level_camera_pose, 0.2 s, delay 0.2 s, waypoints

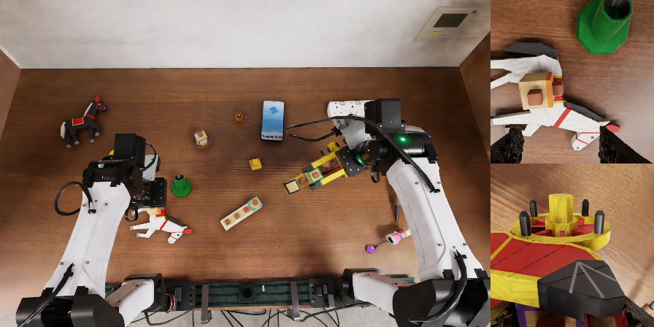R 278 675 310, 3 93 37, 88 -20 43, 47. L -226 736 215, 2 99 12, 100 -2 6, 50. Camera 860, 1 92 39, 100 -1 0
R570669327503593537588480543047 L443684304502599512600498506050

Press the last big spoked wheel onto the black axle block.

R583674318524592530570462560001 L442684303500599514600499507051
